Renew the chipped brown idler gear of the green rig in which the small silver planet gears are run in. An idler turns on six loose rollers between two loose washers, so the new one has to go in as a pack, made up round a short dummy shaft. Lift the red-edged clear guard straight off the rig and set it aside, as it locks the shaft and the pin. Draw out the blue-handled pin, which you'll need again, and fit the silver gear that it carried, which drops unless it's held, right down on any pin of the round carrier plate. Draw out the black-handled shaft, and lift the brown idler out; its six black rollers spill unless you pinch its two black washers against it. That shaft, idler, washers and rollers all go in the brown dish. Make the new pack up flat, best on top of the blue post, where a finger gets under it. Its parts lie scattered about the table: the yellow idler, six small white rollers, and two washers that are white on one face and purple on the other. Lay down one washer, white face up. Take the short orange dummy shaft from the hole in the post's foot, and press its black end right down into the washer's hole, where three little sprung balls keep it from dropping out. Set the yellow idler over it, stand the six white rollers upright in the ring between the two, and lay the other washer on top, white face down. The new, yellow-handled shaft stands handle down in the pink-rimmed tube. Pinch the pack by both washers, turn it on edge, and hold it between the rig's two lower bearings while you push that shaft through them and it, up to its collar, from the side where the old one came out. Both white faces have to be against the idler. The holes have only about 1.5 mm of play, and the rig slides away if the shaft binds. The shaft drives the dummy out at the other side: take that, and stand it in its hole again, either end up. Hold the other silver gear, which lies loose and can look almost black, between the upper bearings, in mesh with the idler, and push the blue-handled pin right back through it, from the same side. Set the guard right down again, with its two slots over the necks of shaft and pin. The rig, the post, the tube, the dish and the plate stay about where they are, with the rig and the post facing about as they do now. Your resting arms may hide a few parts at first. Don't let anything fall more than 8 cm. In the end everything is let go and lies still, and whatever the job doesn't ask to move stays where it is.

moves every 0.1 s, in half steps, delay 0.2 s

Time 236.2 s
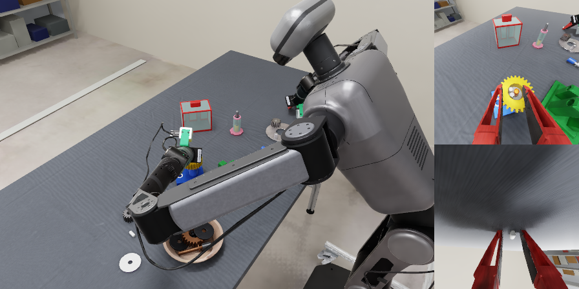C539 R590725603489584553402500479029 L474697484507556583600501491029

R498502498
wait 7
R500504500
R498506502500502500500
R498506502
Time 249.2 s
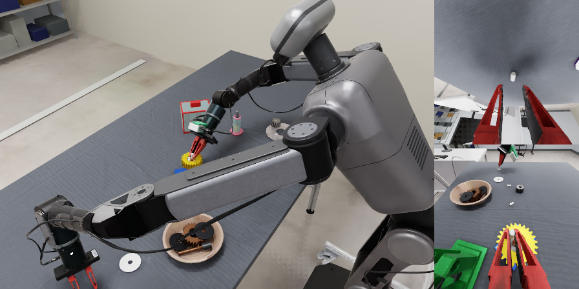C539 R477698481451554431418499557009 L414718367524590465583500556029

R500508500
R500506500
R500506500
R498506500
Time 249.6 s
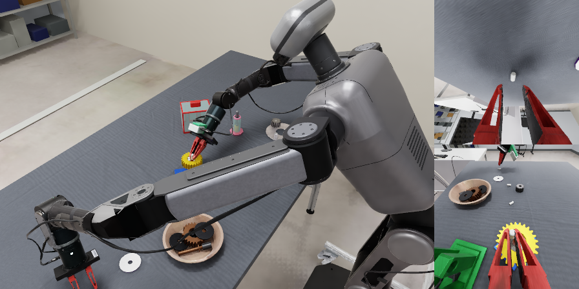C539 R477699481451554431418499557009 L414718367524590465583500556029

R498508500
R500504500
hold
hold
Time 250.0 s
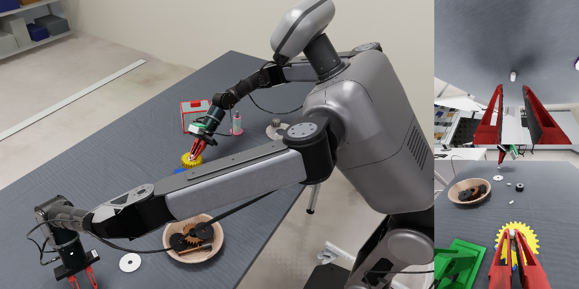C539 R477700481451554431418499557009 L414718367524590465583500556029

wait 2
R498502500
R498504500
R496506500
R496506498498500500491
R498502498498500500514
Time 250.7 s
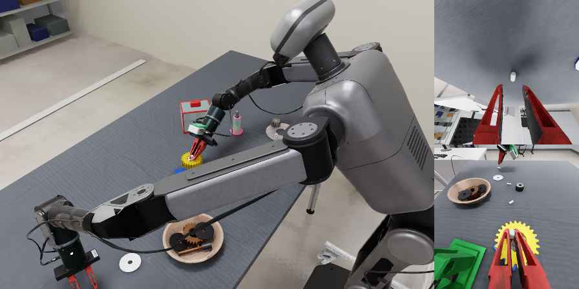C539 R477701481451554431418499557009 L414718367524590465583500556029

R500502500500500500509
R500500500500500500506
hold
hold
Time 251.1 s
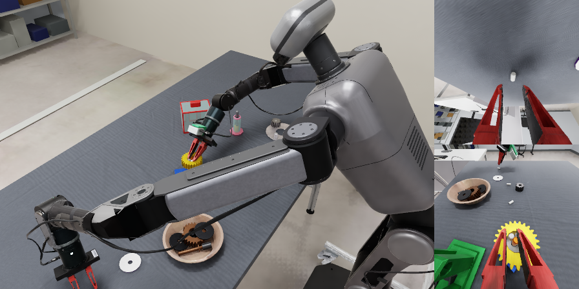C539 R476701481451553431418500557018 L414718367524590465583500556029

hold
R500488502500500500511
R500476502500500500511
R500470504502500500507
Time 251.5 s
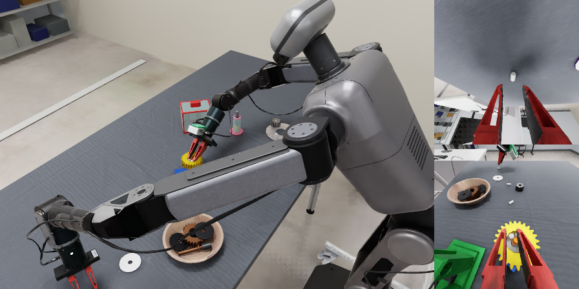C539 R476701481451553431418500557020 L414718367524590465583500556029

R497468506
R497482510
R499494510
R501500510
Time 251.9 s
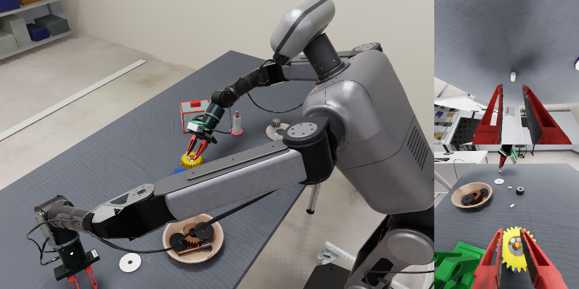C539 R476697480452553430418500557029 L414718367524590465583500556029

R501498508
R501498508
R501498508
R499498508
R498498504
hold
